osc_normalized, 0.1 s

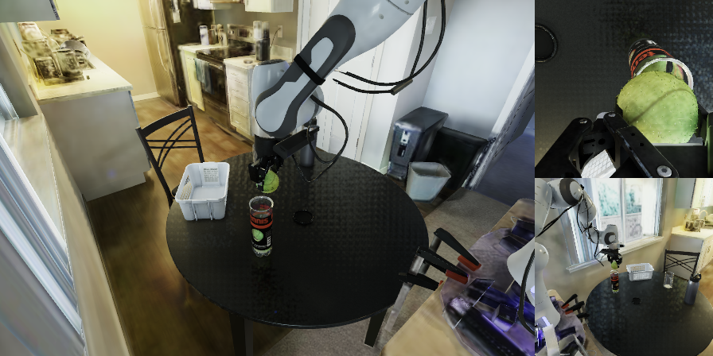R 609 231 284, 2 1 -100, -26 97 0, 60. Camera 64 635 752, 67 -50 -55, -60 -80 -1

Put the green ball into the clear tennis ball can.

[0.005, 0.016, -0.004, 0.000, 0.000, 0.000, 0.54]
